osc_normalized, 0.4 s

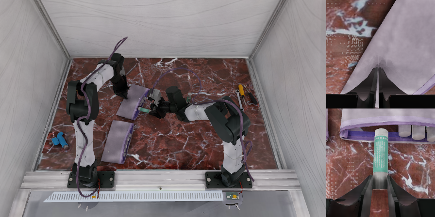R 334 48 42, 28 84 -47, 95 -32 0, 18. L 432 190 35, 17 -15 -97, 18 -97 18, 0. Camera -174 -3 941, 50 -1 -86, 0 -100 1

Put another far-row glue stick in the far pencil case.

[0.105, 0.169, -0.033, 0.029, -0.008, 0.012, 0.92, 0.000, 0.000, 0.000, 0.000, 0.000, 0.000, 1.00]
